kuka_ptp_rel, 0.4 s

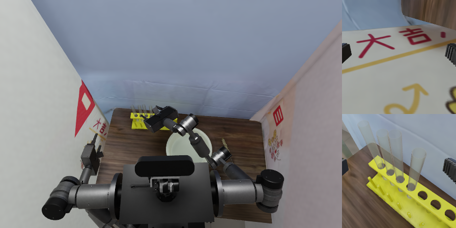R joints 139 -110 -121 -90 9 86 11, 455 89 236, 64 50 -58, 58 -81 -6, 92. L joints -50 -128 56 -140 118 -53 -13, 328 394 127, 93 -2 -38, -38 4 -93, 92. Camera -85 -18 1237, 46 -1 -89, -3 -100 -1

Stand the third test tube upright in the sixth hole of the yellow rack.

R: PTP_REL {A1 2.10, A2 -0.63, A3 -2.25, A4 1.22, A5 -0.77, A6 0.36, A7 0.58}
